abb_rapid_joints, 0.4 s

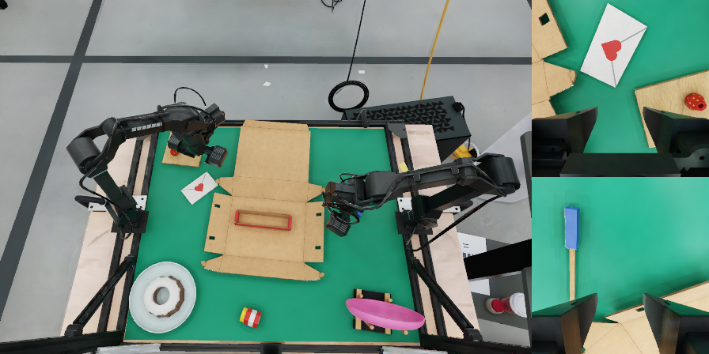R joints -2 79 42 -41 3 27, 18 -212 58, 7 21 -98, -87 48 4, 45. L joints 40 98 67 -60 -1 -28, 190 237 82, 0 1 -100, 38 93 1, 58. Camera -284 9 1012, 40 1 -91, 1 -100 -1
T_ROB_R: MoveAbsJ [-1.9,79.4,42.5,-41.1,3.3,27.0], vmax, fine, tool0;
T_ROB_R: g_MoveTo 45.4;
T_ROB_L: MoveAbsJ [40.5,97.5,67.3,-59.7,-0.6,-28.0], vmax, fine, tool0;
T_ROB_L: g_MoveTo 57.7;

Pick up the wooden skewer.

T_ROB_R: MoveAbsJ [-3.5,77.6,42.0,-45.4,2.6,27.8], vmax, fine, tool0;
T_ROB_R: g_MoveTo 45.1;
T_ROB_L: MoveAbsJ [45.1,98.2,68.3,-59.9,-0.6,-21.3], vmax, fine, tool0;
T_ROB_L: g_MoveTo 58.4;
